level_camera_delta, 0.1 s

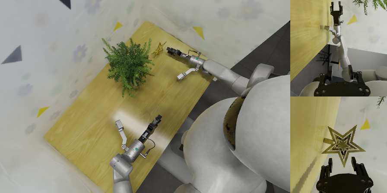R 150 891 522, -87 12 48, -24 -95 -21, 49. L 60 771 86, 62 21 76, 2 -97 26, 41. Camera 959, 0 97 25, 100 0 0

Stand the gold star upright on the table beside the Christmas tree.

R504502496500500500501 L500500500500500500501
